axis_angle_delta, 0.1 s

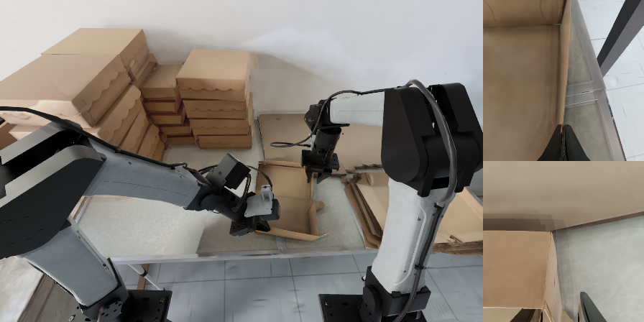R 350 -215 43, -6 2 -100, -16 -99 -1, 26. L 181 -54 48, -10 -71 -69, -99 12 2, 1. Camera -82 -12 572, 69 4 -72, 3 -100 -3

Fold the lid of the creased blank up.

right position: 0.0 0.0 0.0; rotation: -0.43 -0.04 -0.90 0.2; gripper: 2.4
left rotation: -0.46 -0.79 -0.40 0.1; gripper: 0.0
